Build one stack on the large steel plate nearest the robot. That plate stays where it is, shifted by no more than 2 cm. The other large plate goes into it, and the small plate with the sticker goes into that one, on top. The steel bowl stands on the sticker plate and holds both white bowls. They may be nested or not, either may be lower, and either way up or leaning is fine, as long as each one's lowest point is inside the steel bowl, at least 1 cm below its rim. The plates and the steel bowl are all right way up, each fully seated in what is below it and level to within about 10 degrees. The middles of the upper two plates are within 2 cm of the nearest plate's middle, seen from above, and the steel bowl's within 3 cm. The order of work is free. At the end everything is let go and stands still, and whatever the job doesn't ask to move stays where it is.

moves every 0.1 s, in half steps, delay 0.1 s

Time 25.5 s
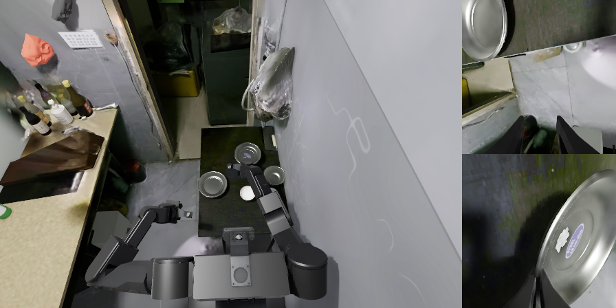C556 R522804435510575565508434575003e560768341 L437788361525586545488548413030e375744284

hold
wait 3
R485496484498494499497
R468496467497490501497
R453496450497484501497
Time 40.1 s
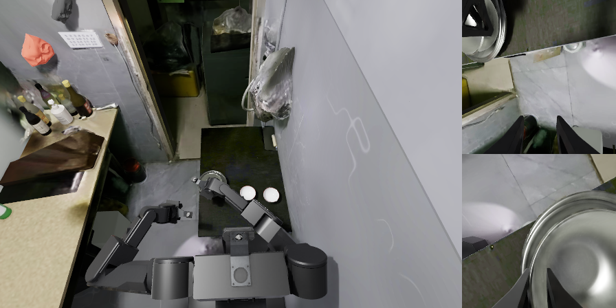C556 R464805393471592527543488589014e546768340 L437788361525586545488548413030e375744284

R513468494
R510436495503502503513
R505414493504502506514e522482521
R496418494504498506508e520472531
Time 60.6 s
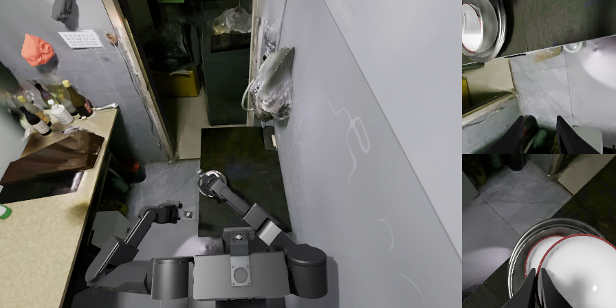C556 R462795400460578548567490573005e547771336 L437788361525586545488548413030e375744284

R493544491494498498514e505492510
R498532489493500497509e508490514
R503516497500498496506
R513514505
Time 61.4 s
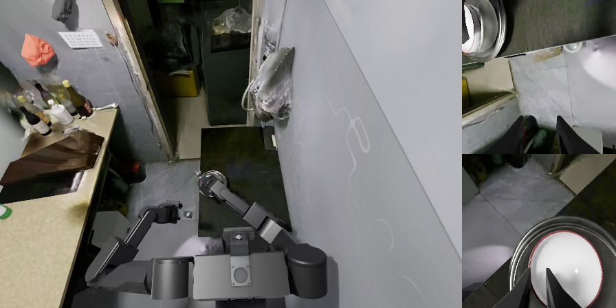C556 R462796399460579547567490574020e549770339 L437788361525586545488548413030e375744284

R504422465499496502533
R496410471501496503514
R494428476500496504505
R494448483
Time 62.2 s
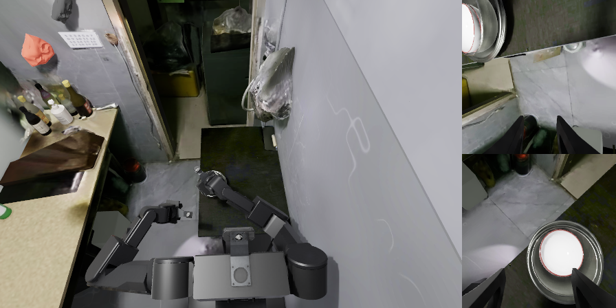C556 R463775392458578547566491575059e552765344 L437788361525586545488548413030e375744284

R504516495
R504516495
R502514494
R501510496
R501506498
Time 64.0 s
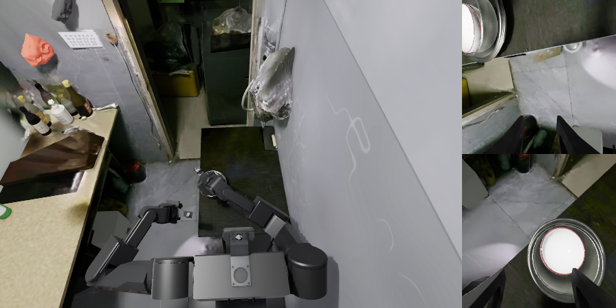C556 R463776391458579546566491575059e553765344 L437788361525586545488548413030e375744284

hold
hold
hold
hold
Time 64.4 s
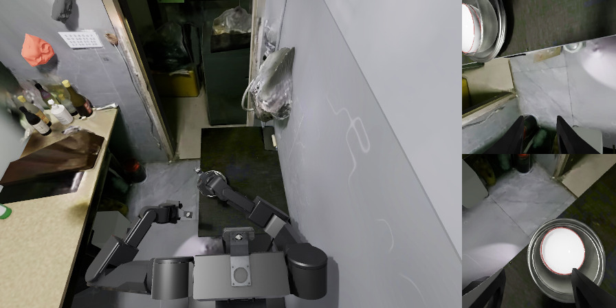C556 R463776391458579546566491575059e553765344 L437788361525586545488548413030e375744284

done
